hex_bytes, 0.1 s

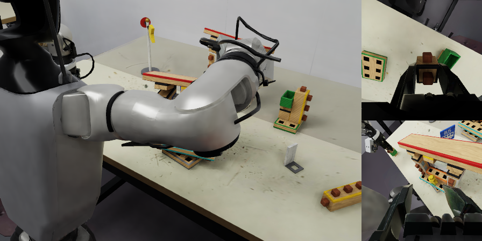R 44 321 576, -43 62 65, 90 37 24, 50. L -303 448 794, -1 100 2, -98 -1 20, 31. Camera 541, 0 55 83, 100 0 0

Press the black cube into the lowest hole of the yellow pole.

8008008008008008006277AA7C779A80980160CFFF
